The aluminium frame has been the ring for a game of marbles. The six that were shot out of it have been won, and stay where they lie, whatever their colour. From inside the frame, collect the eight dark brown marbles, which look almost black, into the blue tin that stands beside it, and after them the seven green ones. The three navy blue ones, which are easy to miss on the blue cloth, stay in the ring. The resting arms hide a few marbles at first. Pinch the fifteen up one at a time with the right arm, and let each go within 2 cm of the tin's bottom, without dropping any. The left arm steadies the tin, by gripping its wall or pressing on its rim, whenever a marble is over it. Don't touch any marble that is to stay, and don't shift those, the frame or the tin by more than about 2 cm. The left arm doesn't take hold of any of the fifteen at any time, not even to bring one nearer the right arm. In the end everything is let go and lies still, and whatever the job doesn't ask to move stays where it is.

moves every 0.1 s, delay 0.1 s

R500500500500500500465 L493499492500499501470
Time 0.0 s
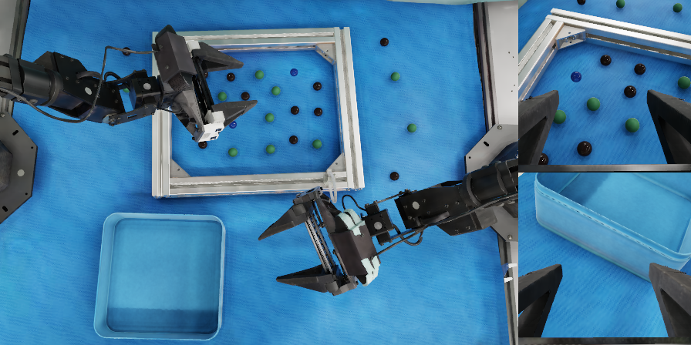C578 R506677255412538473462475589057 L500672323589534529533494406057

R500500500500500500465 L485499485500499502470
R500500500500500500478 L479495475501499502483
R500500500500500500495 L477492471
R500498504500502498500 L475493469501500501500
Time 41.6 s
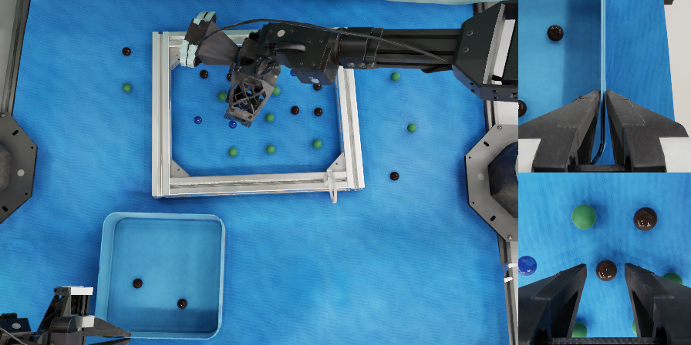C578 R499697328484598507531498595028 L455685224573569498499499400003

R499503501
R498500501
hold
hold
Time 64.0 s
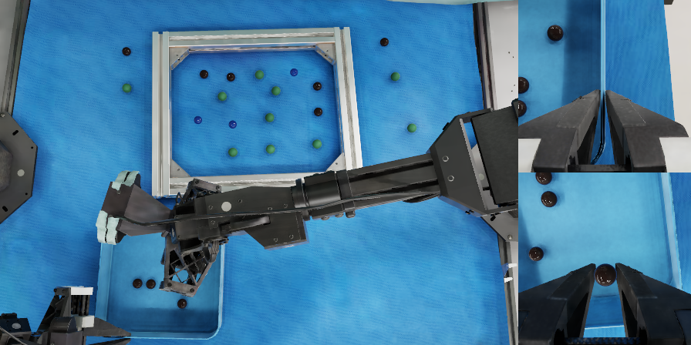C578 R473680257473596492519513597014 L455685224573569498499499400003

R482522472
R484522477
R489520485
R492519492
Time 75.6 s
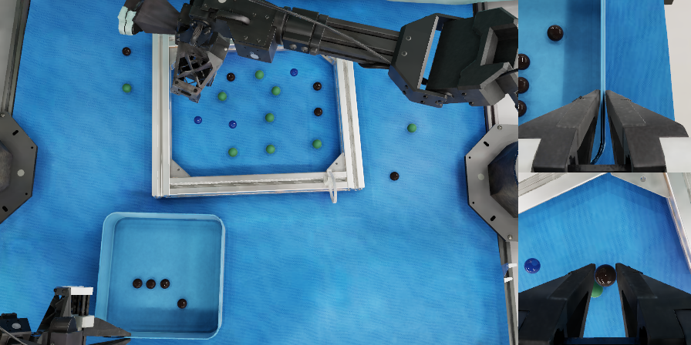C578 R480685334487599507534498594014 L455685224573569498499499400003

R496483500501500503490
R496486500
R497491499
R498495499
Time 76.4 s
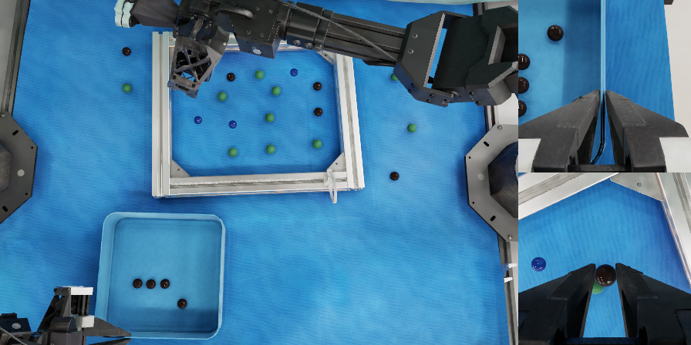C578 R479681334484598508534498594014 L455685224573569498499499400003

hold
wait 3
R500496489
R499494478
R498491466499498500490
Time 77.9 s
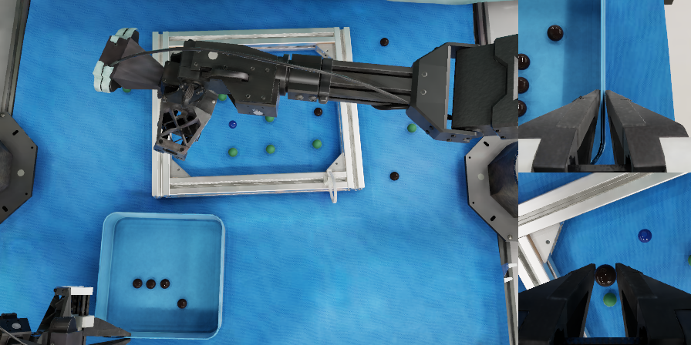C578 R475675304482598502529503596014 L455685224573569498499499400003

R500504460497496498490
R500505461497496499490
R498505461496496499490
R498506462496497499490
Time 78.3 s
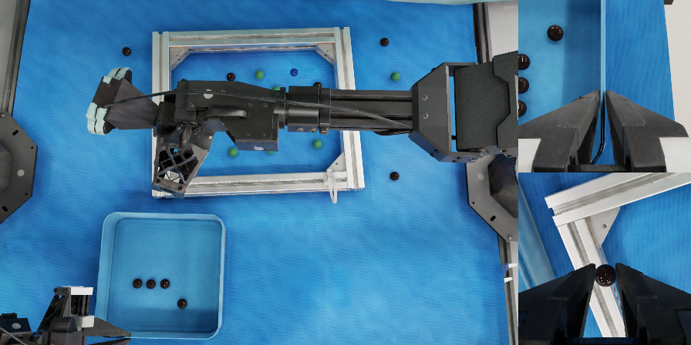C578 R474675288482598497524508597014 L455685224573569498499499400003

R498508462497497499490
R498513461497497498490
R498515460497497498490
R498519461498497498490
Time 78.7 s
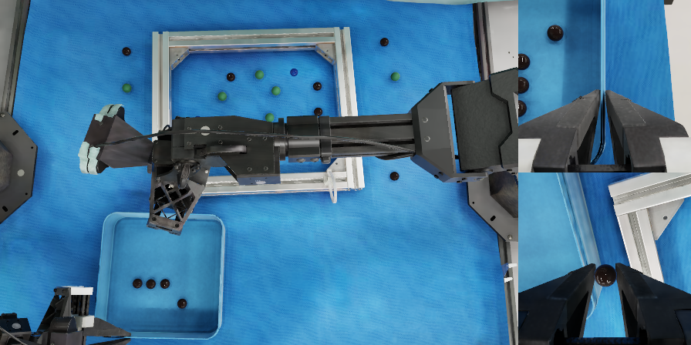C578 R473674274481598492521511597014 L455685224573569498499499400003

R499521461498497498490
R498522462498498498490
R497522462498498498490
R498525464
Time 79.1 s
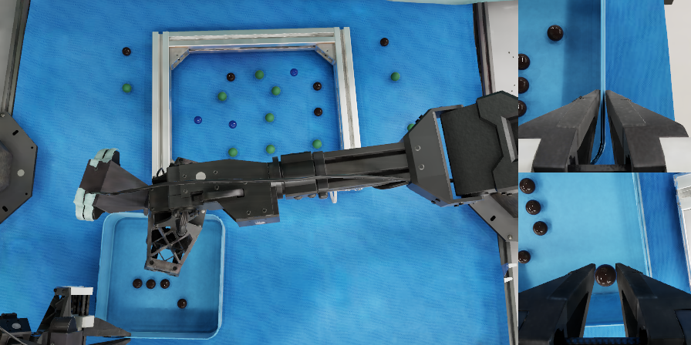C578 R471677261481598490519514597014 L455685224573569498499499400003

R498526464
R498530466
R498531471
R499528481
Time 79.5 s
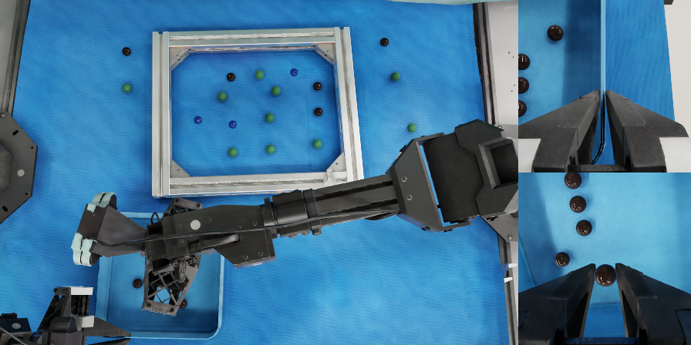C578 R470683249481598489518515597014 L455685224573569498499499400003

R500528489
R500527494
R500528497
R501526497
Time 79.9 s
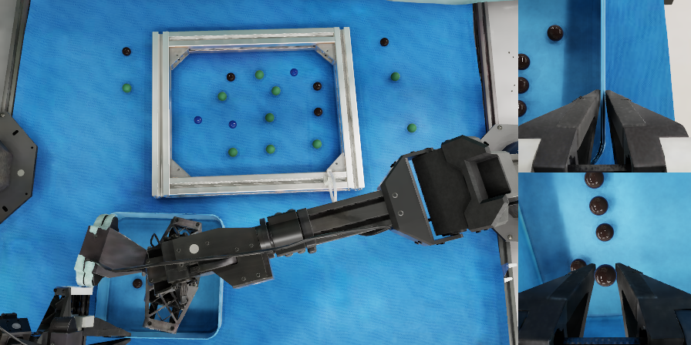C578 R470687246481597489518515597014 L455685224573569498499499400003

R502525497501500497490
R503524499502500497490
R503523499501500497490
R501521500
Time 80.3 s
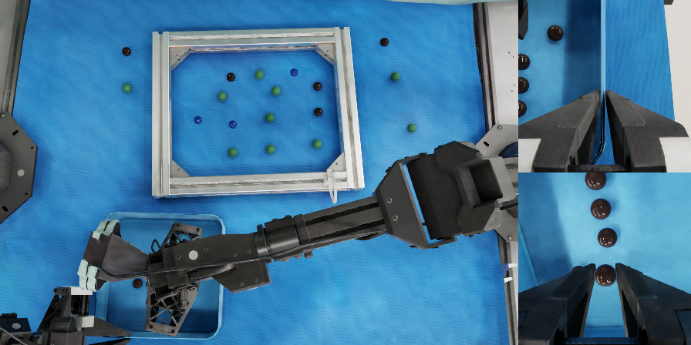C578 R470690245481598489518514597014 L455685224573569498499499400003

R502523501
R503521501
R503518501
R504517501501500497490
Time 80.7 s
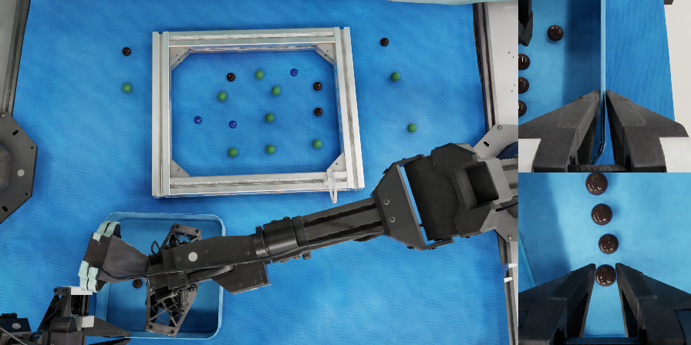C578 R469692245481597489518515597014 L455685224573569498499499400003

R504517503501500497490
R504515501
R504515501
R504514501
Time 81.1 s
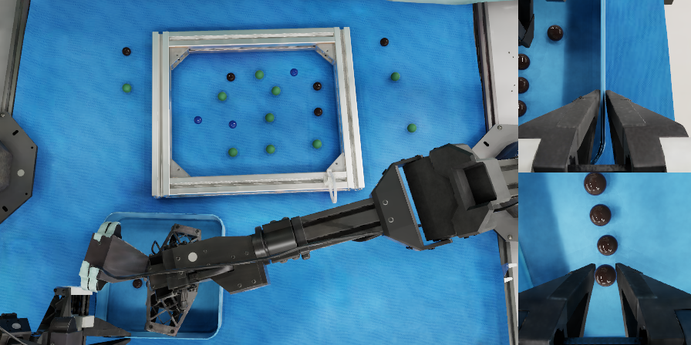C578 R469694245482598489519514597014 L455685224573569498499499400003

R503510501
R502505501
R501502501
R501502500
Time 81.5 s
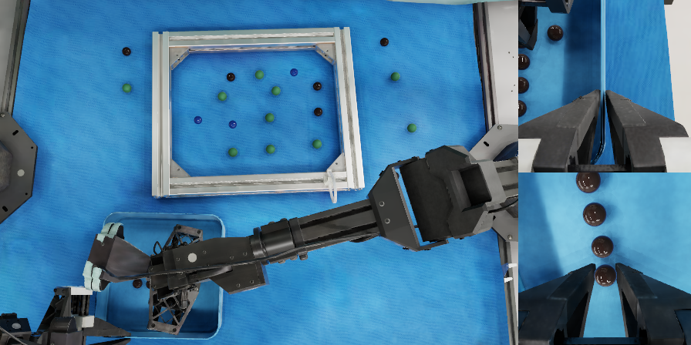C578 R470696245483598490519513597014 L455685224573569498499499400003

hold
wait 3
R500500501500500500514
R500500500500500500508
R500500500500500500505
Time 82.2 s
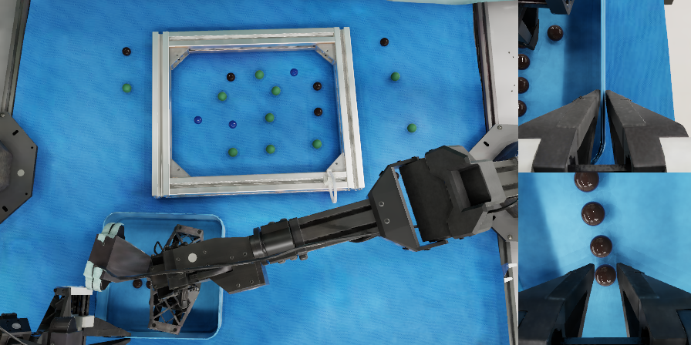C578 R470696245483598490519513597022 L455685224573569498499499400003

hold
hold
hold
R500487502
R501474503
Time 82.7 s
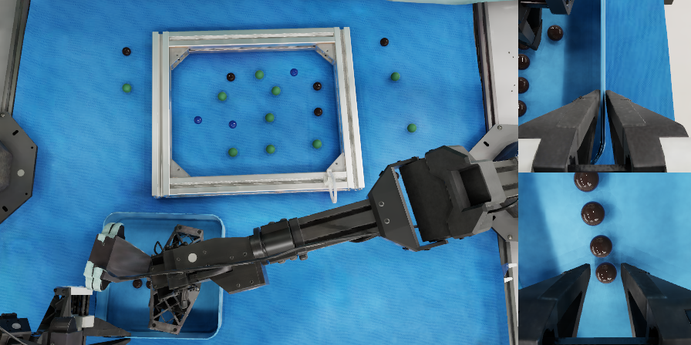C578 R471696245484598490519513597022 L455685224573569498499499400003

R501462511
R499452518
R499449528500501505500
R502456538500502504500
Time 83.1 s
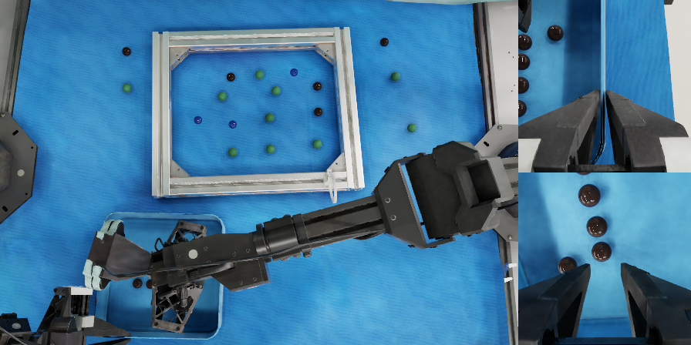C578 R473688248486599490518512598022 L455685224573569498499499400003

R504467544501503503500
R505472546501503502500
R506476546502503502507
R507478545502503503507
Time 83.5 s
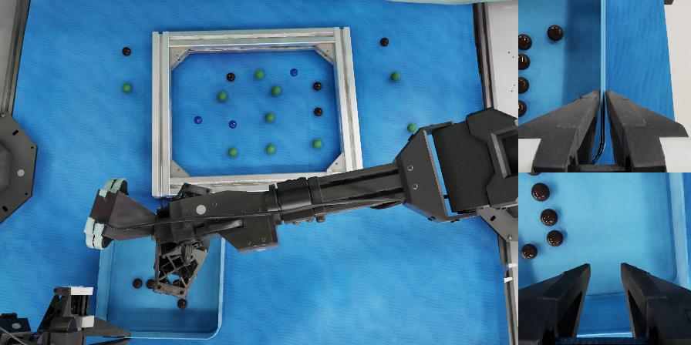C578 R475682262486599492520511597024 L455685224573569498499499400003

R508481545502504503500
R508483545502504502500
R508485546503504502500
R508487546503504502500
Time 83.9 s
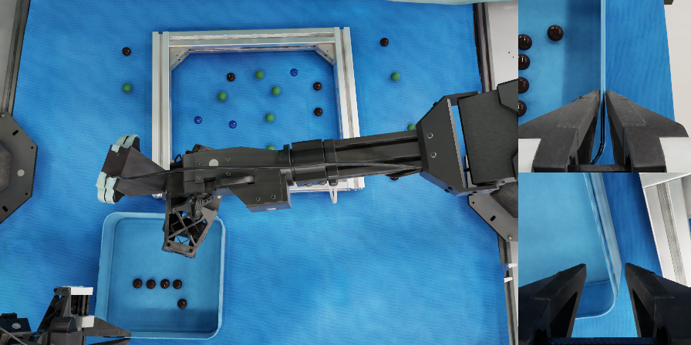C578 R479680278486599496524508597028 L455685224573569498499499400003

R508489546503504502500
R508489546503504502500
R509490546503504502500
R509492546503504503500
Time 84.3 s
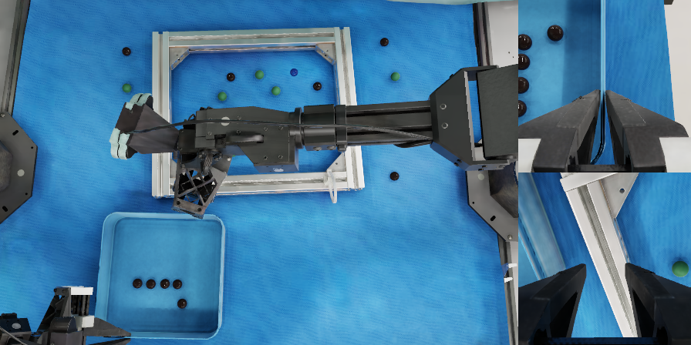C578 R482680290486599499527505596028 L455685224573569498499499400003

R509493546504504503500
R509494545504504502500
R509495545503504502500
R509497545503504502500
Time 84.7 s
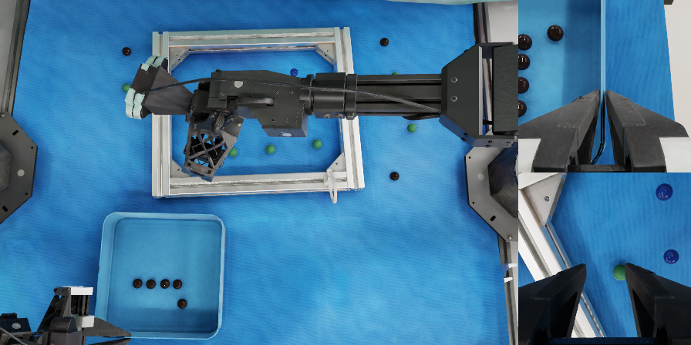C578 R486682304486599503531501595028 L455685224573569498499499400003

R509498545503504502500
R510499546503504502500
R510501545503503502500
R509501542502503502500
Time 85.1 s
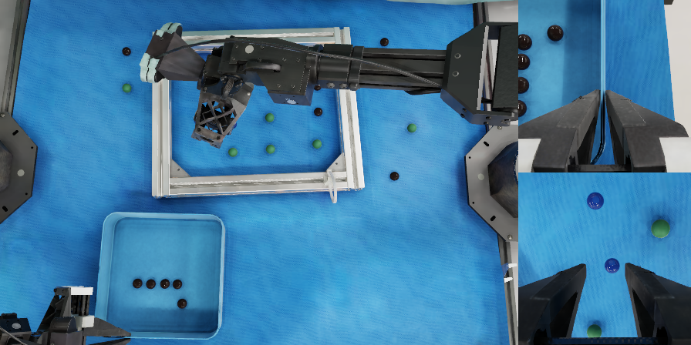C578 R489685318485599506534499594028 L455685224573569498499499400003

R507499530502502501500
R506501526
R505503522
R505505521
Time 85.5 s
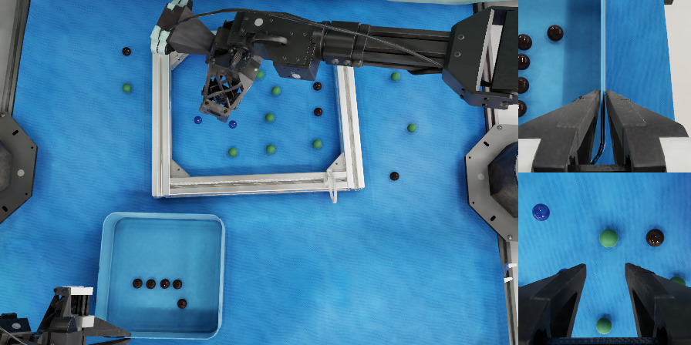C578 R491685327484598508535498594028 L455685224573569498499499400003

R507508521
R505507515
R504508512
R504508509
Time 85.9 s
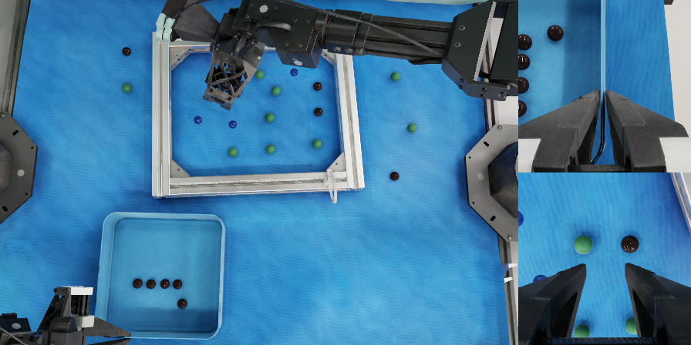C578 R492687332484598509535497594028 L455685224573569498499499400003

R504507511
R504508512
R504508512
R504507513
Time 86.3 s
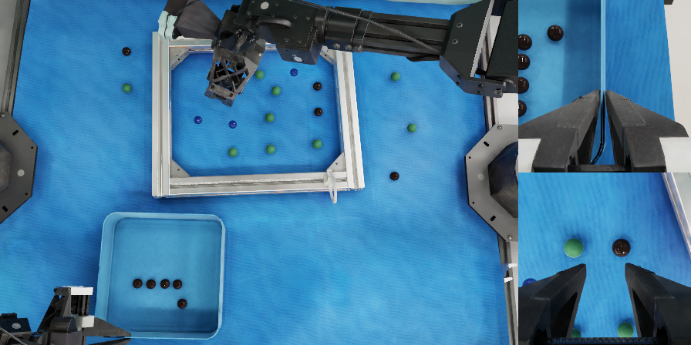C578 R493688334484598509535497594028 L455685224573569498499499400003

R504506510
R503504507
R502503505
R502503504
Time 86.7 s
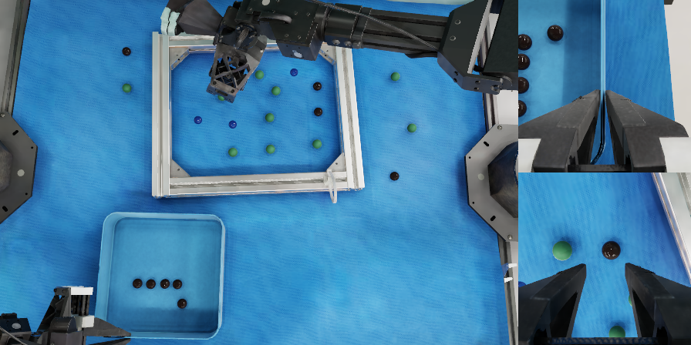C578 R493689335484598509535498594028 L455685224573569498499499400003

R502503504
R502501504
R501501503
hold
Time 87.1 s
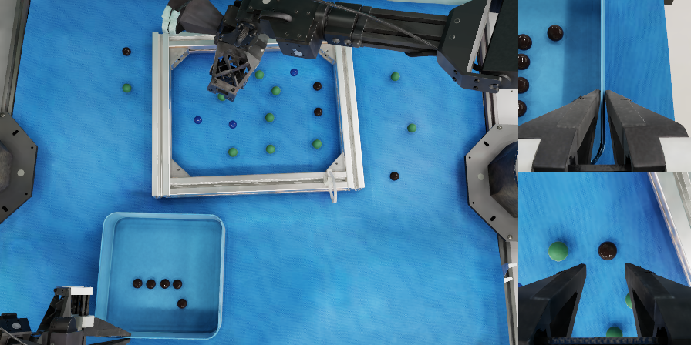C578 R494689336484598508536498593028 L455685224573569498499499400003

hold
hold
hold
R499506500
R498511500499501500500
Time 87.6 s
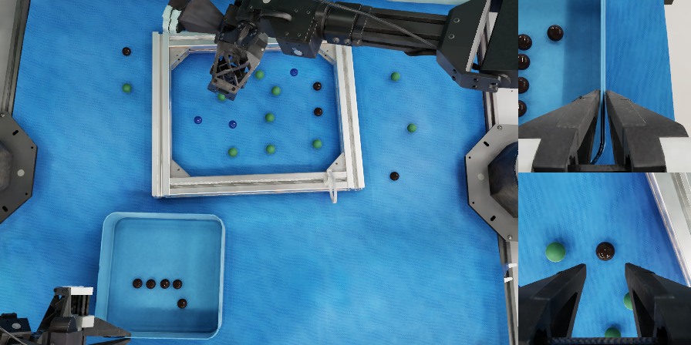C578 R494690337484598508536498593028 L455685224573569498499499400003

R498510500
R498509501
R497508501
R497508501
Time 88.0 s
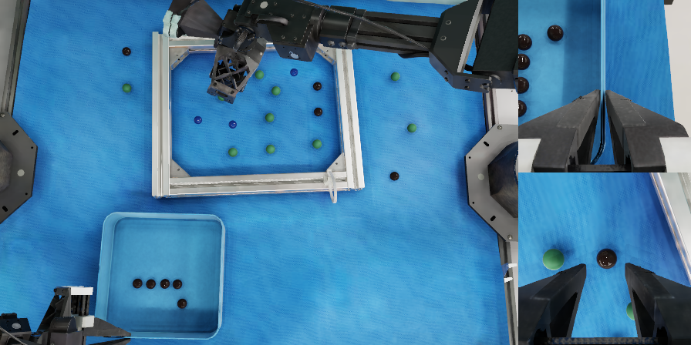C578 R494694336485599508536498593028 L455685224573569498499499400003

R496506501
R496504502
R496505502
R496504502
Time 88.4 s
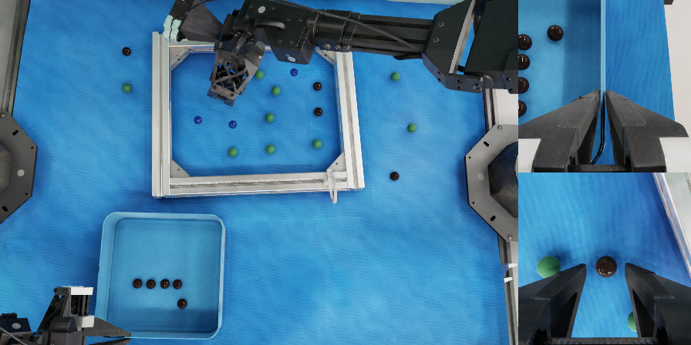C578 R493698337486599507536498593028 L455685224573569498499499400003

R496501502
R496498502
R496497502
R496497502
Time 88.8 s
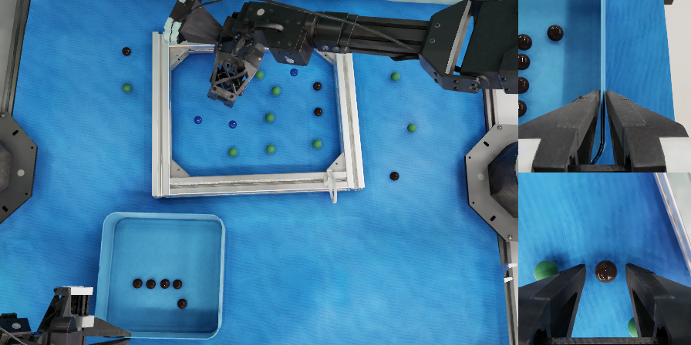C578 R493698337485599507536498593028 L455685224573569498499499400003

R496497501
R496497502
R496496501
R498498500
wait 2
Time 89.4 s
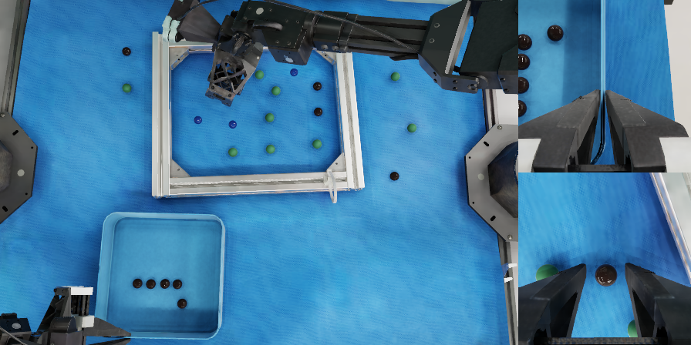C578 R492698337485599508536498593028 L455685224573569498499499400003

hold
R500500500500500501479
R500500500500500501479
R500499500500500500489
R502500499500500499494
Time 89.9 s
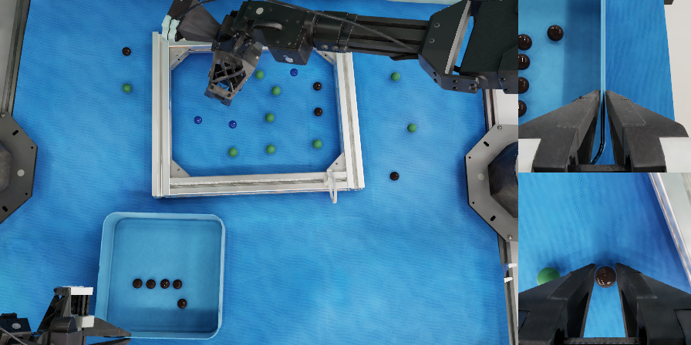C578 R492698337484598508536499593014 L455685224573569498499499400003

R501500499500500500494
R501500499500500500494
R501492499
R501485499
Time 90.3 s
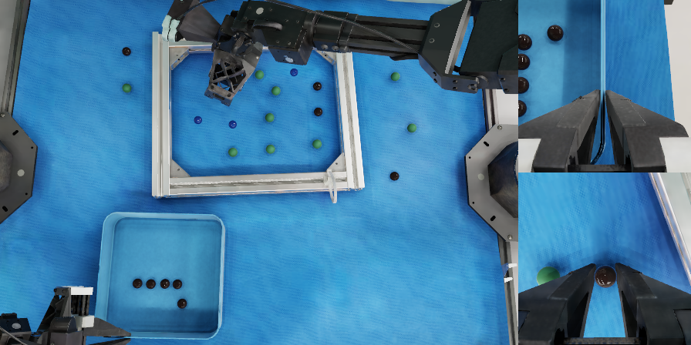C578 R493698337485599507536499593014 L455685224573569498499499400003

R500472497
R496460496
R491450490501500503490
R489450484502500503490
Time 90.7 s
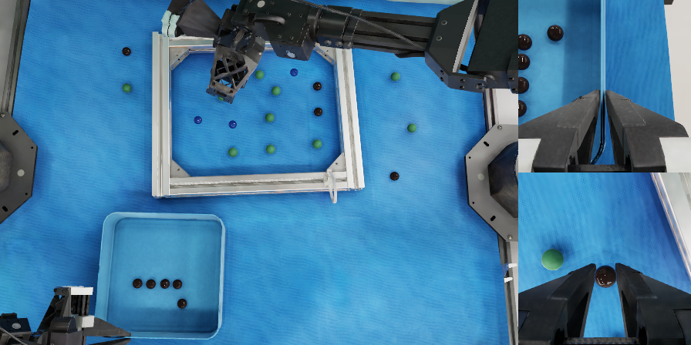C578 R493689336487599507538499593014 L455685224573569498499499400003

R490463484502499503490
R491476489501498503490
R494484496501499503490
R495487499
